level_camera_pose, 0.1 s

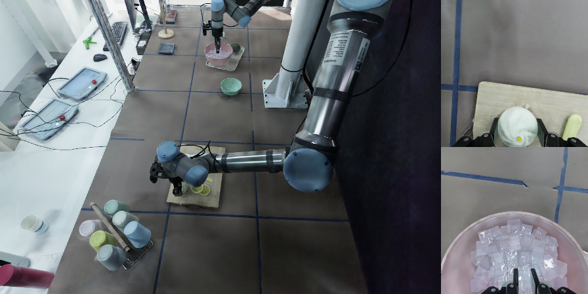R -22 921 1455, 0 100 0, -9 0 100, 21. L -188 973 444, 0 100 1, -1 -1 100, 58. Camera 1010, 0 82 57, 100 0 0
R495730614500600500491500600021 L453743361500600501499499600058

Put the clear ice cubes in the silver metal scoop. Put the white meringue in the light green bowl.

R495729614500600500491500600000 L453741361500600500499500600018
